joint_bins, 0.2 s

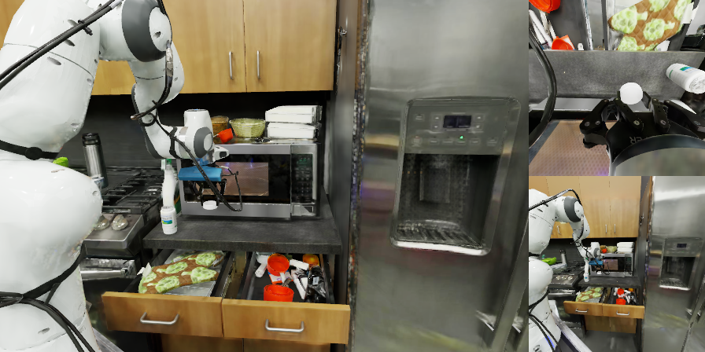R joints 10 26 10 -116 -6 154 -3, 613 224 112, 18 9 -98, -44 90 0, 51. Camera -137 -482 498, 81 51 -27, 52 -85 -2

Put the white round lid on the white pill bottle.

136 122 128 126 127 124 138 30
